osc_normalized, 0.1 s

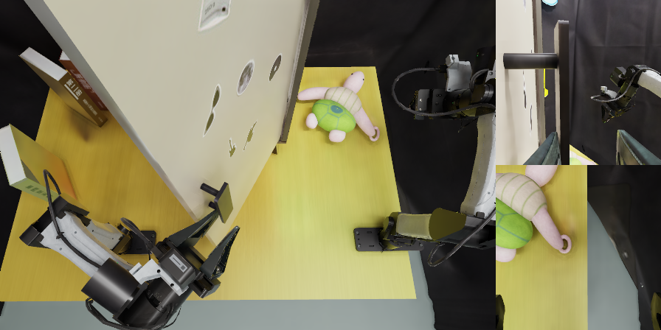R 278 -440 306, 48 2 -88, 1 -100 -2, 98. L -54 57 523, 73 -64 25, -67 -74 4, 37. Camera -154 16 1014, 37 0 -93, -1 -100 -1

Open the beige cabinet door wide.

[0.000, 0.000, 0.000, 0.000, 0.000, 0.000, -1.00, 0.001, 0.002, -0.002, 0.000, 0.000, 0.000, 0.26]
